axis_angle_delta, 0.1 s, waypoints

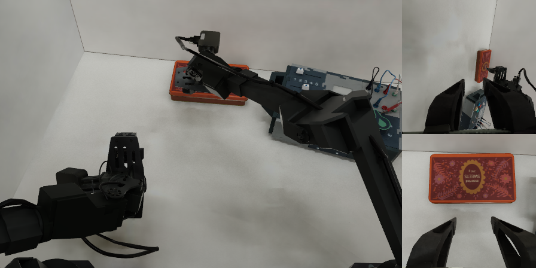R 521 30 106, 47 -6 -88, -12 -99 0, 59. L 246 172 212, 76 0 -65, 65 0 76, 30. Camera -110 44 820, 57 0 -82, 0 -100 0

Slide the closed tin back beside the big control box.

done
